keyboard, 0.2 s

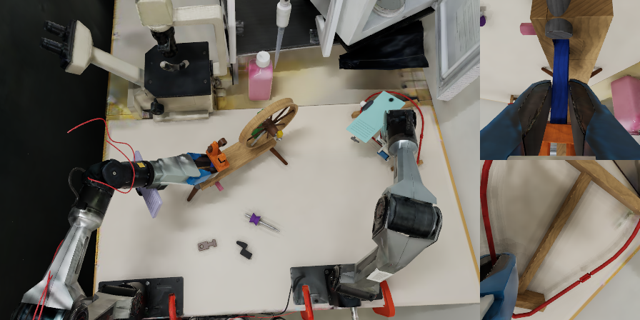R 445 957 353, 27 94 19, 68 -33 65, 1. L -83 828 265, 58 77 28, -50 6 87, 16. Camera 984, -1 95 32, 100 1 0

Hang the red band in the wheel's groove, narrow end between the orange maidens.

R> r23 s1 k1 q2 l7 x1 L> x16
